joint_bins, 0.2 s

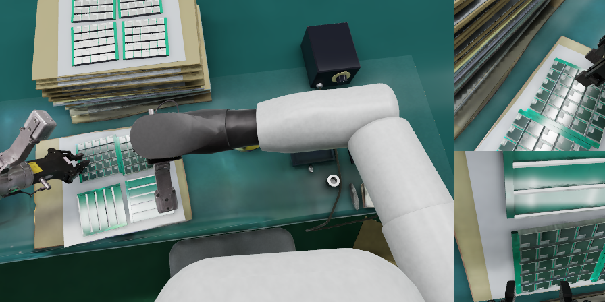R joints 78 -3 -103 -76 -31 -5 59, 411 167 50, 32 24 -92, -12 97 21, 42. L joints 13 65 -1 -98 -25 27 -52, 391 334 54, 38 -49 -79, -80 -60 0, 17. Camera 119 23 815, 31 -4 -95, -14 -99 0

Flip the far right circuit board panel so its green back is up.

126 127 127 131 126 128 127 154 125 126 133 131 130 126 129 65
